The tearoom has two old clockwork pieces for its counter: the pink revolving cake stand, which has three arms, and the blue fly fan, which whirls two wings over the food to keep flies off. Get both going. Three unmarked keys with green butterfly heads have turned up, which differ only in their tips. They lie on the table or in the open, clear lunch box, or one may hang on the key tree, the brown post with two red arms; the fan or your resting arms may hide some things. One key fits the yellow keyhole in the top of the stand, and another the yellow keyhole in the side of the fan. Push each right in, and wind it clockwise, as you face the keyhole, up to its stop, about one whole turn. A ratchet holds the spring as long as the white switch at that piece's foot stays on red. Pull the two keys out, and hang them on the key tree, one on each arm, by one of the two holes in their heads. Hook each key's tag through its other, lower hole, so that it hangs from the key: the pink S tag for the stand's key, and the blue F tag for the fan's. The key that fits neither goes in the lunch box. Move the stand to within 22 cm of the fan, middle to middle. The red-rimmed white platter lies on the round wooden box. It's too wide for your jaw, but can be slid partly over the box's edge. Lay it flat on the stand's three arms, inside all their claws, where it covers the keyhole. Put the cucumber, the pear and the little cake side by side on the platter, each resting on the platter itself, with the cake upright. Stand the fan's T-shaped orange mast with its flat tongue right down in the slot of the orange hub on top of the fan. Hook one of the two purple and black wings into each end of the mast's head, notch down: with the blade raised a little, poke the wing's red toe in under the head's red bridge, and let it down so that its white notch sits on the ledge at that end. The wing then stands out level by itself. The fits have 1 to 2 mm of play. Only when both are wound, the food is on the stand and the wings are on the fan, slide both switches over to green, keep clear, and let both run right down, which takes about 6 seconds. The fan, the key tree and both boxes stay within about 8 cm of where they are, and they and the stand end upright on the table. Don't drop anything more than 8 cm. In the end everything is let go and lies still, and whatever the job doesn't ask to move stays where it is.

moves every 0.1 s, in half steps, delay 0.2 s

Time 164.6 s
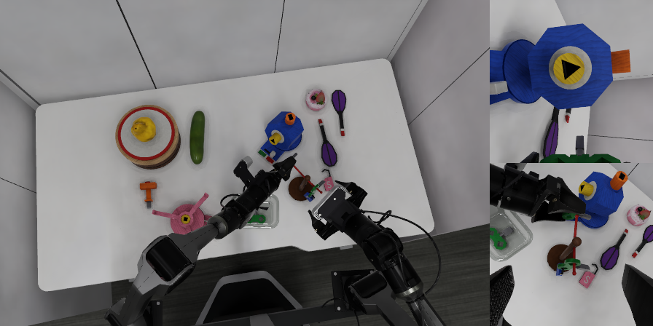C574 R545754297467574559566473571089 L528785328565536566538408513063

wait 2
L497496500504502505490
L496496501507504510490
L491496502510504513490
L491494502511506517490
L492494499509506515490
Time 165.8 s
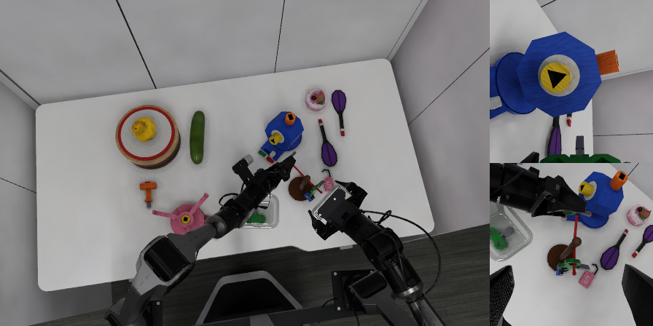C574 R545754297467574559566473571089 L527785329564537567547412503063

L502500493
L501500494
L501500494
L501500494
L501500494
L501500494
L501500494
L502498496
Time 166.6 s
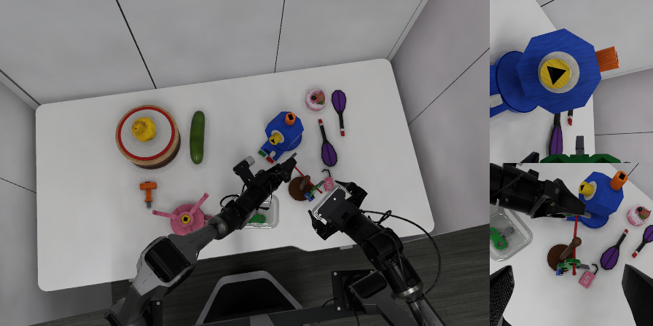C574 R545754297467574559566473571089 L527785328564537567548412503063

hold
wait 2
L504500495
L507500492
L510502490
L511502489
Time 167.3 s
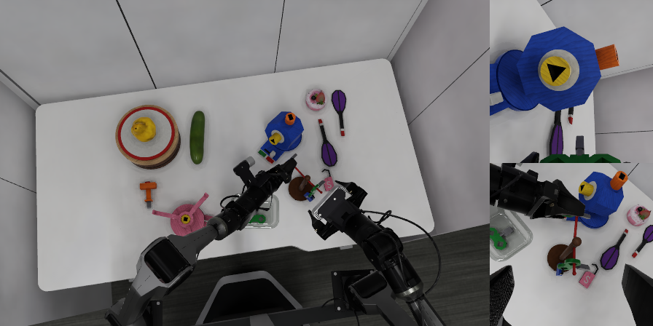C574 R545754297467574559566473571089 L528785327564538567548412504063

L510504490
L510504490
L511506489
L513506487
L513508487
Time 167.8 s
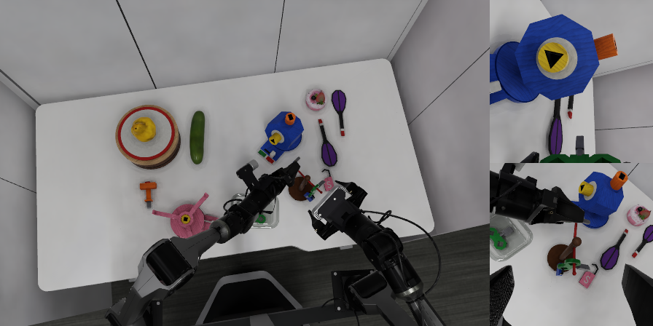C574 R545754297467574559566473571089 L530785325564538566548412504063

L511510491
L508510497
L504508499
L501508502
L501506502
